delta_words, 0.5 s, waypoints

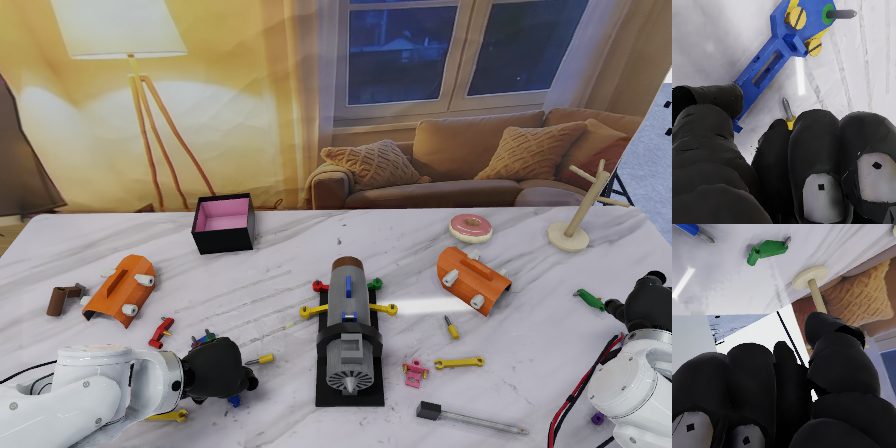R 466 548 371, -3 70 72, -97 16 -19, 23, tips -54 -114 190, -44 -146 199, -50 -116 104, -25 -109 113, -14 -106 108. L -204 651 294, -15 97 21, 81 0 59, 33, tips -23 117 209, -10 148 210, -23 116 122, -2 109 119, 11 106 111. Camera 703, -1 70 71, 100 2 0

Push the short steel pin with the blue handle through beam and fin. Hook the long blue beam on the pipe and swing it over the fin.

R right 70 down 114 near 39 tipnear 8 cw 19 tipleft 13 open 3t500500500i500500500 L left 1 down 5 away 2 tipnear 1 tipright 1 open 3t500500500i500500500
